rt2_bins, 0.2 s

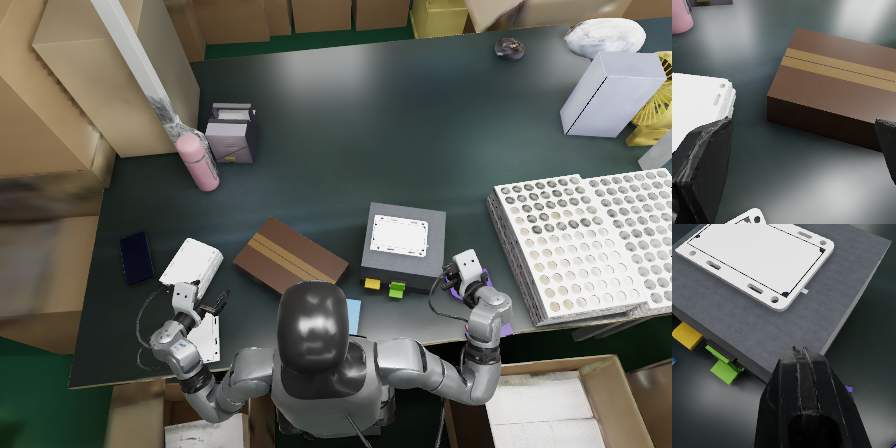R 228 -294 198, 75 32 -58, 38 -92 -2, 0. L 218 282 173, 84 -36 -41, -36 -93 8, 80. Camera -131 -30 1120, 47 0 -88, -5 -100 -2

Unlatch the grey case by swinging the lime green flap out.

0 136 126 128 128 129 128 255 126 128 126 129 134 128 0
